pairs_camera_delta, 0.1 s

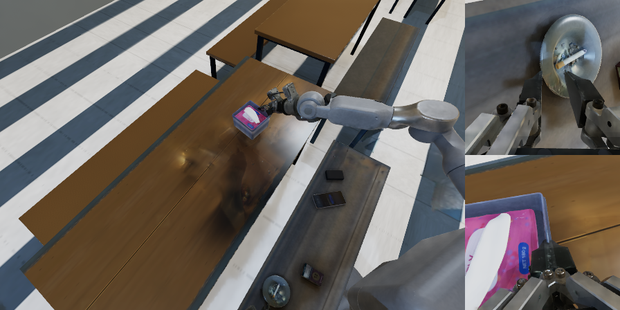R 126 -219 1072, -53 -13 84, 72 -60 36, 2. L 142 640 961, 28 2 96, 70 -68 -19, 24. Camera 1225, 0 -52 -85

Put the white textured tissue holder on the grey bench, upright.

R: position x=+18 y=+5 z=-29 rotation rx=+0.0 ry=-1.7 rz=-2.9 grip=-2 | L: position x=+0 y=+0 z=+0 grip=+1
